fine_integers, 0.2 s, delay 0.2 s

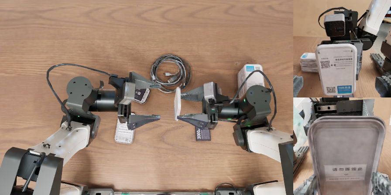R 241 -43 188, 5 100 -2, 100 -5 -8, 59. L 243 28 228, -2 -100 0, -100 2 3, 75. Camera 26 38 890, 33 2 -95, 0 -100 -2
24104,-4271,18780,-12997,-11333,-11772,5891,24297,2807,22846,12099,-12015,11664,7509

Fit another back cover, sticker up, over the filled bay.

24829,-3627,20325,-12531,-11815,-12242,5230,25124,1919,22811,12220,-12003,11991,7558
